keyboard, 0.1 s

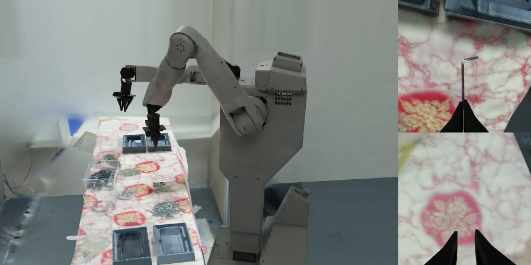R -433 739 2411, -15 97 -16, -93 -9 36, 18. L -214 796 2004, 3 100 2, 94 -4 34, 1. Base. Head 22 56. Camera 866, 0 34 94, 100 0 0

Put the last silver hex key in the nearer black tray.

R> x1 L> a1 r4 w12 e1 j1 x1
